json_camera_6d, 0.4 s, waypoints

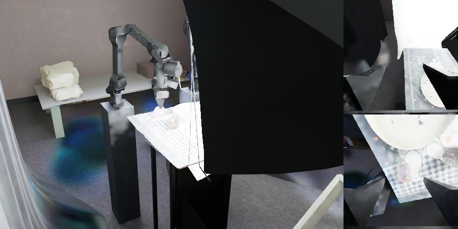R -58 -57 1361, -2 91 42, 15 42 -90, 86. L 314 -297 1354, 37 84 -39, -88 18 -44, 86. Camera 570, 0 -92 -40
{"right": {"position": [-0.058, -0.057, 1.361], "rotation": [0.988, -0.048, 0.147, 0.153, 0.419, -0.895], "gripper": 0.086}, "left": {"position": [0.314, -0.297, 1.354], "rotation": [0.302, -0.510, -0.805, -0.878, 0.181, -0.444], "gripper": 0.086}}

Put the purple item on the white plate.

{"right": {"position": [-0.057, -0.017, 1.378], "rotation": [0.982, -0.063, 0.179, 0.188, 0.416, -0.890], "gripper": 0.086}, "left": {"position": [0.314, -0.297, 1.354], "rotation": [0.302, -0.511, -0.805, -0.877, 0.181, -0.444], "gripper": 0.086}}
